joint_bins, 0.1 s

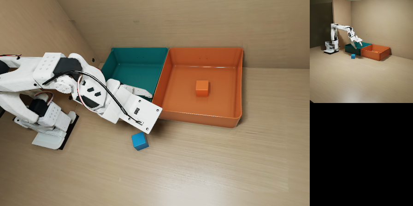R joints -10 -1 12 56 58, 250 49 88, 41 4 -91, -37 -91 -20, 48. Camera 403 -98 396, -33 46 -82, 94 25 -24

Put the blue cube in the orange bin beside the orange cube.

137 127 141 125 102 123
